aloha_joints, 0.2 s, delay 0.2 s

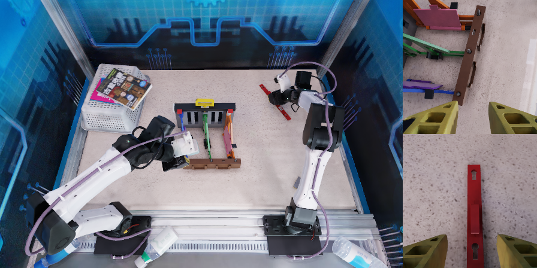R joints -9 134 96 -14 -25 -28, 577 -327 45, 63 33 -71, 46 -89 -1, 40. L joints -40 67 57 -46 16 33, 196 74 202, 22 -56 -80, -97 -23 -11, 25. Camera -151 12 970, 49 1 -87, 0 -100 -1
[-0.706, 1.161, 0.994, -0.803, 0.275, 0.568, 0.27, -0.163, 2.335, 1.684, -0.240, -0.441, -0.487, 0.43]

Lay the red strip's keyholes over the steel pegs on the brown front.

[-0.706, 1.161, 0.994, -0.803, 0.275, 0.568, 0.26, -0.161, 2.343, 1.694, -0.224, -0.438, -0.479, 0.44]
